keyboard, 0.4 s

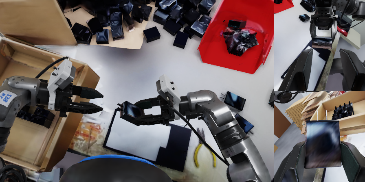R -2 575 142, -98 13 -12, -4 48 87, 42. L -89 523 156, 95 30 -6, 9 -47 -88, 37. Camera 753, 0 94 33, 100 0 0

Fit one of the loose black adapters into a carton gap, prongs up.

R> a5 r5 s2 q1 x42 L> x2
